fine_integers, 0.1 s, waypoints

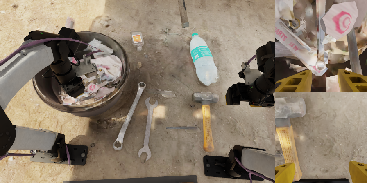R 197 -320 131, 7 1 -100, 0 -100 -1, 68. L 212 273 119, 0 1 -100, -71 -70 -1, 32. Camera -113 12 734, 48 4 -88, 8 -100 -1
19686,-31977,13070,-31338,-41,-1087,6818,21155,27259,11920,-28892,12122,63,3197

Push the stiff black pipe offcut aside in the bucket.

19689,-32023,13016,-31434,42,-1039,6820,21037,27674,9471,-28861,12178,130,3216
